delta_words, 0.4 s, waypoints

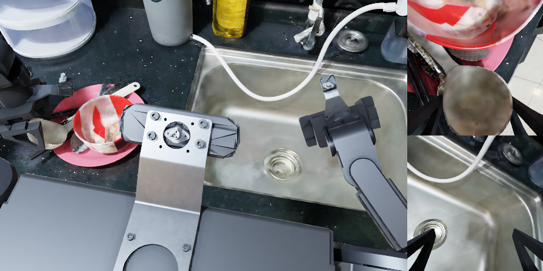R 286 627 454, 17 61 77, 91 -39 11, 99. L -325 591 386, 16 97 -18, 16 -21 -96, 79. Camera 660, 0 84 54, 100 0 0

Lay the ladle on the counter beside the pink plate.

R open 1 L right 3 near 2 cw 1 close 11
